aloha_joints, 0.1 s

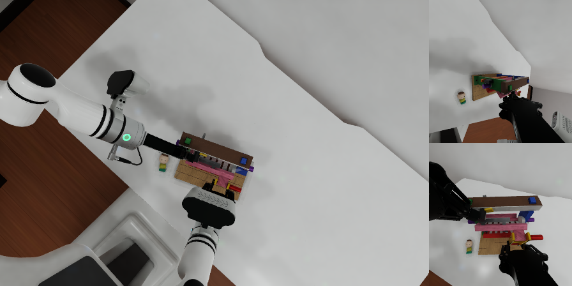R joints 31 108 25 102 0 -69 -110, 314 -39 108, 51 22 -83, 40 -92 0, 36. L joints -49 -63 -10 -106 -30 3 52, 317 57 207, 28 -65 -71, 28 -65 71, 0. Camera 319 -14 843, 9 9 -99, 68 -73 0
[-0.852, -1.106, -0.182, -1.841, -0.520, 0.044, 0.900, 0.00, 0.534, 1.892, 0.433, 1.784, 0.001, -1.199, -1.926, 0.58]

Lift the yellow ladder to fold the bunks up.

[-0.852, -1.106, -0.182, -1.841, -0.520, 0.044, 0.900, 0.00, 0.584, 1.886, 0.484, 1.808, 0.057, -1.237, -1.949, 0.00]
